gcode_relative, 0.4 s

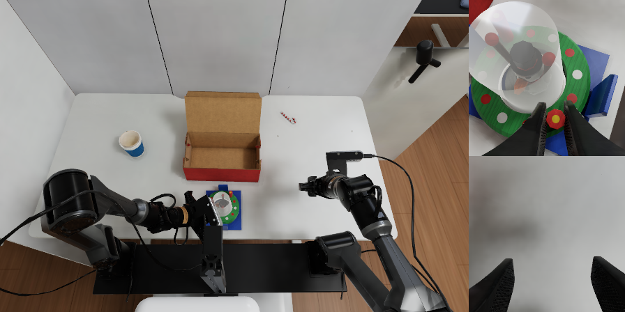R 173 -292 171, 43 0 -90, 0 -100 0, 61. L 117 31 57, 25 -58 -77, -92 -38 -1, 13. Camera -143 -25 933, 48 -2 -88, -1 -100 1

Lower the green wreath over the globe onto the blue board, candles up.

T1 G91 G1 X0.0 Y0.0 Z0.0 A0.0 B0.0 C0.0 S59.8
T2 G91 G1 X0.4 Y0.4 Z-6.6 A0.0 B0.0 C0.0 S0.0
